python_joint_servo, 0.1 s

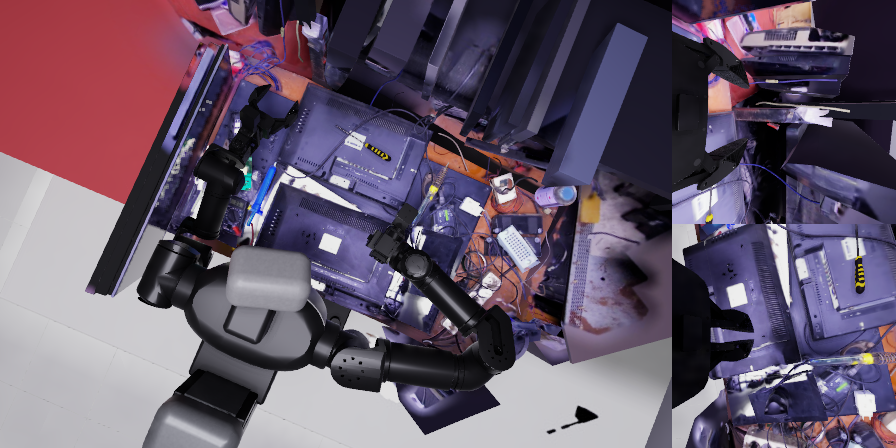R joints -101 -75 120 -140 -158 11 -71, 261 -223 164, 0 0 -100, -21 -98 0, 13. L joints -1 9 2 -119 10 44 -5, 590 226 210, 94 -14 -30, -15 -99 1, 92. Camera 222 -96 1462, 4 1 -100, 39 -92 0
right.servo_j([-1.762, -1.315, 2.098, -2.437, -2.753, 0.190, -1.242])
right.gripper.move(0.013)
left.servo_j([-0.020, 0.162, 0.034, -2.083, 0.172, 0.759, -0.083])
left.gripper.move(0.092)

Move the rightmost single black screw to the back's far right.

finish()
